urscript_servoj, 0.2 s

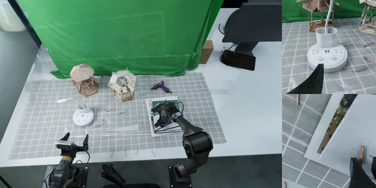R joints 18 97 -54 -1 54 -17, 270 -215 63, 2 0 -100, 55 -84 1, 20. L joints -6 -1 0 -4 19 4, 176 277 140, 95 -10 -28, -11 -99 -1, 100. Camera -111 -49 1025, 54 -3 -84, -2 -100 2
servoj([0.3149, 1.6862, -0.9509, -0.0088, 0.9407, -0.2913]) # right
rq_move(203) # right
servoj([-0.1050, -0.0105, 0.0075, -0.0770, 0.3335, 0.0781]) # left
rq_move(0) # left

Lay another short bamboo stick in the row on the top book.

servoj([0.3139, 1.7082, -0.9425, -0.0067, 0.9242, -0.2871]) # right
rq_move(204) # right
